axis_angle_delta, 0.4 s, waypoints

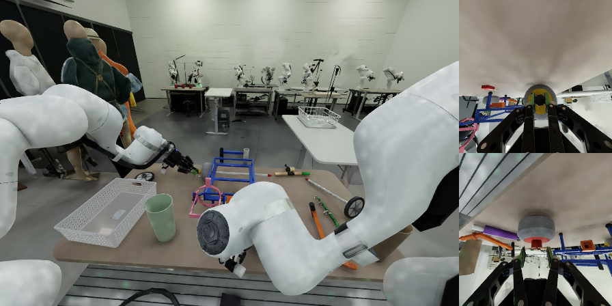R 295 -113 86, 61 -36 -70, 50 86 0, 50. L 648 193 49, -1 -76 -65, 100 0 -1, 23. Camera -102 -27 571, 88 4 -47, 6 -100 1

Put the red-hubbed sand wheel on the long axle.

right position: 1.0 -0.5 -1.2; gripper: 1.0
left position: -0.2 0.1 -0.6; rotation: 0.87 0.36 -0.35 0.5; gripper: 0.0
